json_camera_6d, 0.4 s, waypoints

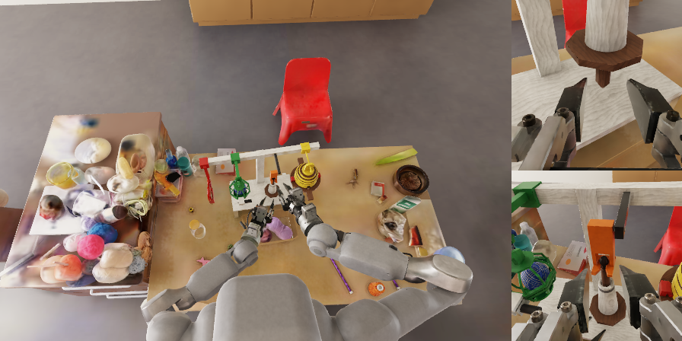R 99 64 1200, -39 -54 75, 90 -39 19, 29. L 61 134 1377, 34 -64 69, 93 31 -17, 35. Camera 1451, -1 -46 -89
{"right": {"position": [0.099, 0.064, 1.200], "rotation": [-0.189, -0.748, -0.636, 0.901, -0.390, 0.191], "gripper": 0.029}, "left": {"position": [0.061, 0.134, 1.377], "rotation": [0.107, -0.705, -0.701, 0.935, 0.312, -0.171], "gripper": 0.035}}

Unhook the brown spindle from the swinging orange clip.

{"right": {"position": [0.096, 0.057, 1.207], "rotation": [-0.194, -0.745, -0.638, 0.894, -0.402, 0.197], "gripper": 0.048}, "left": {"position": [0.064, 0.125, 1.388], "rotation": [0.106, -0.708, -0.698, 0.935, 0.309, -0.172], "gripper": 0.036}}
